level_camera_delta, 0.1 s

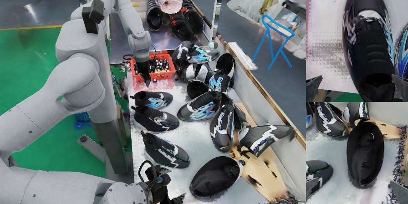R 79 646 212, 71 58 41, 50 0 -87, 82. L -49 694 780, 6 100 -2, 31 -4 -95, 83. Camera 850, 0 74 67, 100 0 0

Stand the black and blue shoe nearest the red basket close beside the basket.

L494501486501500503500
